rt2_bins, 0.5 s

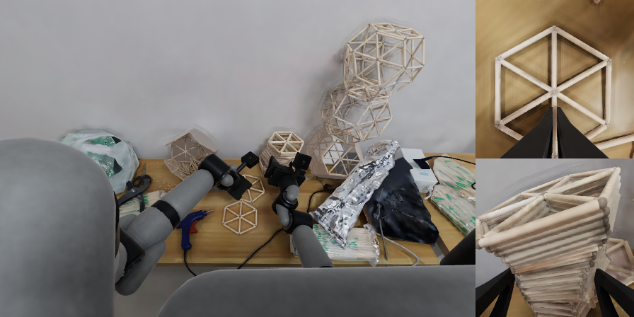R 602 -96 79, 99 2 -10, -2 -93 -38, 72. L 536 35 16, 31 -39 -87, -75 -66 3, 3. Base. Camera 63 63 658, 69 -1 -72, -2 -100 0

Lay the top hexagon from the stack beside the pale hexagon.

0 128 128 128 128 128 128 61 128 129 130 128 126 127 200 128 128 128
